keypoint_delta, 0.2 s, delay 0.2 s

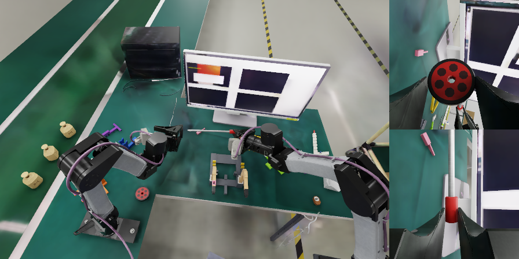R 172 750 554, -74 31 60, 5 -86 51, 16. L -69 752 559, 22 28 93, 9 -96 26, 59. Camera 869, 0 79 61, 100 0 0

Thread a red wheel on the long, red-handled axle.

R501503502505487514504514498 L517495502494536491506457513
